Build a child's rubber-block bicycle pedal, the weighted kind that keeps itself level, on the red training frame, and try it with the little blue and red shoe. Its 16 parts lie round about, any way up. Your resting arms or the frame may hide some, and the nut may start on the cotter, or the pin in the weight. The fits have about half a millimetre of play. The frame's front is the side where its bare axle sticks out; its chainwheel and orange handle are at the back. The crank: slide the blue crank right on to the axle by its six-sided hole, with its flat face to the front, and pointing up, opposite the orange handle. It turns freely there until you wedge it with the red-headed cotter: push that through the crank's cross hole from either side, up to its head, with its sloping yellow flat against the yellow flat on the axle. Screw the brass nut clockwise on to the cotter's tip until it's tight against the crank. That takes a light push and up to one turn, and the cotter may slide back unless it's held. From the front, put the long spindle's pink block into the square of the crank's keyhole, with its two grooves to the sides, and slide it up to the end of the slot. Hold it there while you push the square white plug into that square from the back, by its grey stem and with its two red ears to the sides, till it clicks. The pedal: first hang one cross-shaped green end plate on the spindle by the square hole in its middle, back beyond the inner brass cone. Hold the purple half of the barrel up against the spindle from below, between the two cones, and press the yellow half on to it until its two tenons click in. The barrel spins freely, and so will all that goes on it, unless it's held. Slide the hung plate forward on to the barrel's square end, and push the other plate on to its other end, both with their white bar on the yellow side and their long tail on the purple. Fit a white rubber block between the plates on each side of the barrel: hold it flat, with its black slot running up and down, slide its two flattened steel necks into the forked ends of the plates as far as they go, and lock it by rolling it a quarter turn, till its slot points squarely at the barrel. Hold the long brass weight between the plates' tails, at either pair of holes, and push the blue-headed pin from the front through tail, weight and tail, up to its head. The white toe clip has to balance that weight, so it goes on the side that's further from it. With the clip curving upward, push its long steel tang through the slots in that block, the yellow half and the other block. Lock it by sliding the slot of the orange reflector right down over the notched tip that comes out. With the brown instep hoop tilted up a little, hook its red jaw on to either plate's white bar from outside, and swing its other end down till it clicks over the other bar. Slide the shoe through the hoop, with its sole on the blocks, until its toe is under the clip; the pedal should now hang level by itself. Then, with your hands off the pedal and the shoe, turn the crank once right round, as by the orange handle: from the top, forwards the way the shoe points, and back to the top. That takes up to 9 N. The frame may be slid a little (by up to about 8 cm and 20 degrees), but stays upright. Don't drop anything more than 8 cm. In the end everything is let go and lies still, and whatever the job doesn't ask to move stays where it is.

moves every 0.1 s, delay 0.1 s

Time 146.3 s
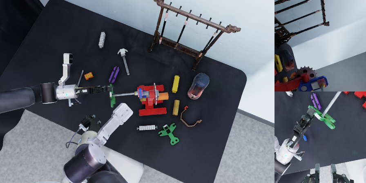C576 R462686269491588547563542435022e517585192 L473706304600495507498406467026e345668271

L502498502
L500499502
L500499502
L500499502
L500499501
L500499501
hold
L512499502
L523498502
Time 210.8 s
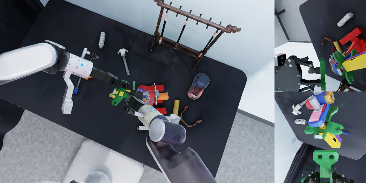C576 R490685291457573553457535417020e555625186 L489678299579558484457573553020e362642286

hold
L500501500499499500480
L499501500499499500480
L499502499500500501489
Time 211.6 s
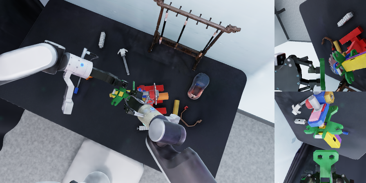C576 R490685291457573553457535417020e555625186 L489678299580558484456573552007e362642286

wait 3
R501500500500501500514
R501500500501501500509
R501500500501500500507
hold
hold
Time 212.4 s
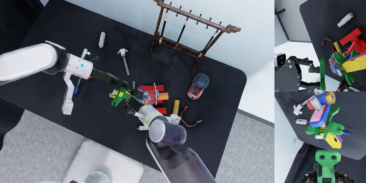C576 R490685291457573554457536417028e555625186 L489678299579558484457573552007e362642286

hold
R504493494
R509484488
R512478486
R512477486
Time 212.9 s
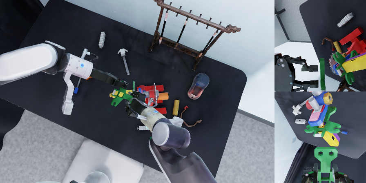C576 R493682288457573553457535417028e556625182 L489678299579559484457573552007e362642286

R507485492 L488501499499497504493
R502493498 L476502497499494508493
R499499499 L465504497499491513493
L461506497498488515493
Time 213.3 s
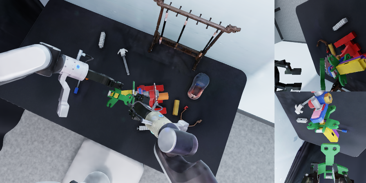C576 R495678285457573553457535417028e556624178 L483679298575565488447570548007e358640284

L459510499498486518493
L458515499498484521493
L466521501497483523493
L472526503497483524493
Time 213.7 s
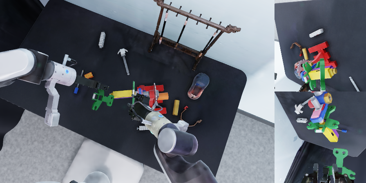C576 R495678285457573553457535417028e556624178 L466685298555584499421552530007e354635282

L484532506497483523493
L493535510497483523493
L503535510496486521493
L509534509496488518493e554484512
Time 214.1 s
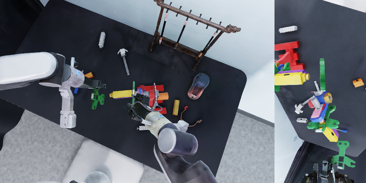C576 R495678285457573554457535417028e556624178 L460698302524597506403524506007e366631286

L512528508498491513493e549483507
L514519510500493510493
L514511506500496506493
L512507502499498503493
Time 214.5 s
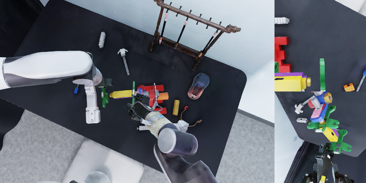C576 R495678285457573554457535417028e556624178 L465708305506600505400507493007e383627289

L506504501e513489498
L502502500e507488497
L499498503
hold
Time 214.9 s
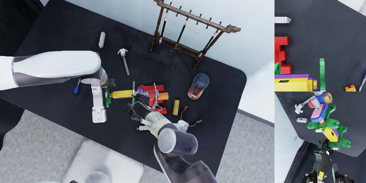C576 R495678285457573554457535417028e556624178 L467709306505600504400505492007e389625289

hold
hold
L503499501501501500493
L506499501
L508499501
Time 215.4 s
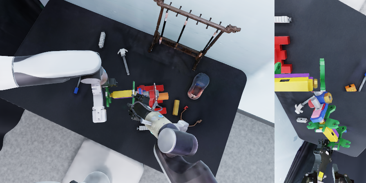C576 R495678285457573554457535417028e556624178 L468709306504600504400505492007e389624288

L508499501501501500493e513483494
L505500500e512479493
L502498503
L502499502
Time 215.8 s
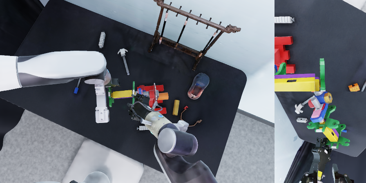C576 R495678285457573554457535417028e556624178 L470709306505600505400505493007e393620287

L504499500e509489495
L504500500e510486494
L502499502
L502500501
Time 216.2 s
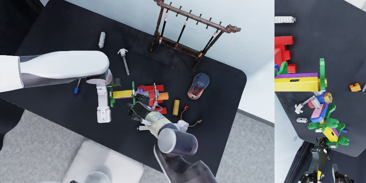C576 R495678285457573554457535417028e556624178 L472709306505600505400505493007e396616285

L501500501
Le503494497
Le503494497
hold
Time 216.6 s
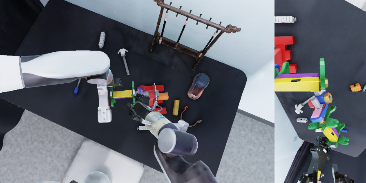C576 R495678285457573554457535417028e556624178 L472709306505600505400505493007e397615285

hold
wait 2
L501500500
L502499501
L503499501
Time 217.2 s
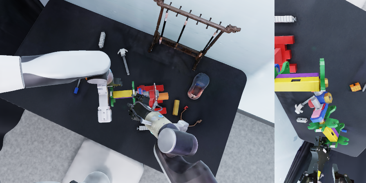C576 R495678285457573554457535417028e556624178 L472709306505600505400505493007e398614284

L503499500500500501493e508494496
Le507494496
L501499501
hold
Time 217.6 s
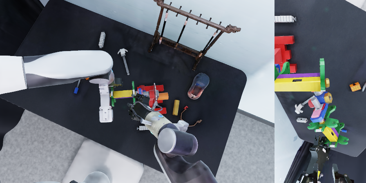C576 R495678285457573554457535417028e556624178 L473709306503600505400504493007e400613284

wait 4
L499499500
L499499500
hold
hold
hold
L500501500500501500514
L500501500500501500513
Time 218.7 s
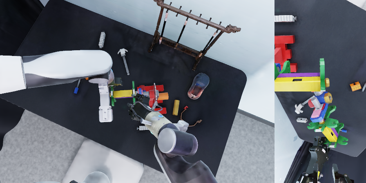C576 R495678285457573554457535417028e556624178 L473708307504600505400504494007e399613283

L499500500500500500511
hold
hold
hold
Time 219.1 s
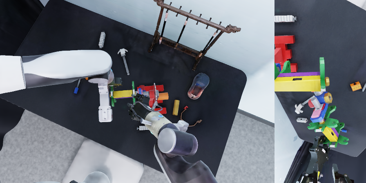C576 R495678285457573554457535417028e556624178 L473708307504600505400504494018e399613283

hold
R501506498497507502516 L500495500
R503513497495514504516 L500489499
R504521494493519505511 L500481499
R505526493492522506500 L500476499
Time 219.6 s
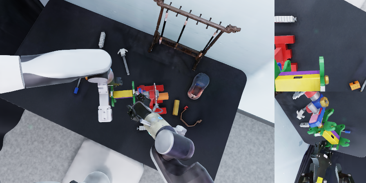C576 R496680285462573556444530423042e557625177 L472705306504600505400504494018e399612283

R504530491491525508500 L500474499
R505532490490527509500 L500475499e500483490
R505534490490528509500 L501485500e503485491
R505534490490528508500 L501494503
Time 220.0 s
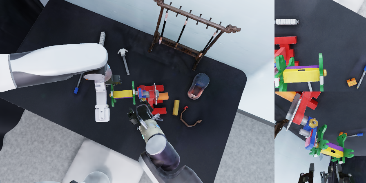C576 R499691282476577560416514448043e558631178 L472697305504600505400504494018e397607281

R504534489490528508500
R504533490490528508500
R504534490490528508500e498515515
R504534490490528508500e498517516
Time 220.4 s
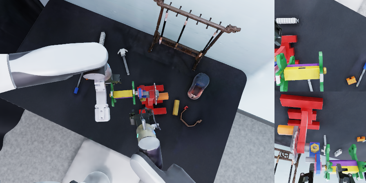C576 R502703279492582556401498488043e558635183 L472696306504600505400504494018e398606280

R503535489489528509500
R505534491490528509500 Le504496497
R505533491490528509500 Le504495497
R505534490489529509500
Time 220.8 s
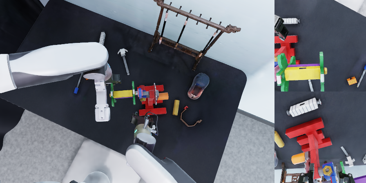C576 R505716276502589546406487530043e557641189 L472696306504600505400504494018e398605279

R505533491490529508500
R505533491490528508500
R505533490490528509500
R505533491490529509500e494508513
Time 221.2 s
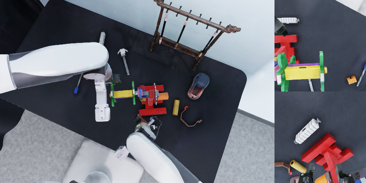C576 R507728272507595531429483568043e554646195 L472696306504600506400504494018e399604279

R505533491490529508500e493506513
R507531492490529507500
R506530492491527508500
R505528492492525507500
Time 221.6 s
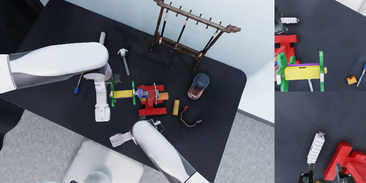C576 R510741269505599515466487593043e552650198 L472696306504600505400504494018e399604279

R503524493493521506500e496509505
R501521494494517506500e496505505
R503512497497509502500
R502505499
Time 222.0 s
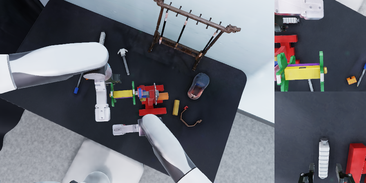C576 R511749266500600506494494600043e551654200 L472696306504600505400504494018e399604279

R499502499
hold
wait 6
R500507500
R500513500
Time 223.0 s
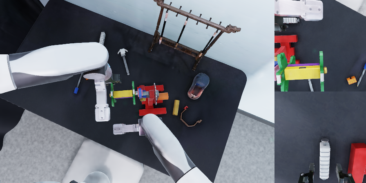C576 R511750266500600506495494600043e551655200 L472696306504600505400504494018e399604279

R500512498
R500509499
R500508500
R500509500
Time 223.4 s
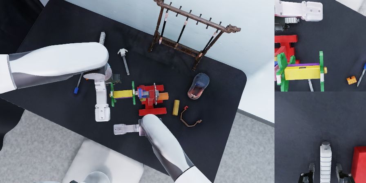C576 R511754266500600506495494600043e550657201 L472696306504600505400504494018e399604279

R500508500e497498505
R500506500e498496505
R501504502
R501505502
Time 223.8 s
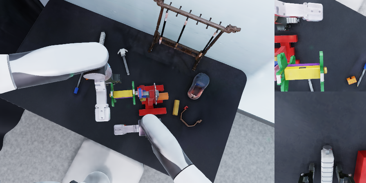C576 R511757266500600506495494600043e550657202 L472696306504600505400504494018e399604279

R500504500
R499502499
hold
hold
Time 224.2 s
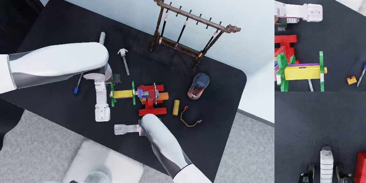C576 R511759266500600506495494600043e549657202 L472696306504600505400504494018e399604279

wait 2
R500500500499500500460
R500500500499500500460
R500500500500500501469
R500500500500500501481
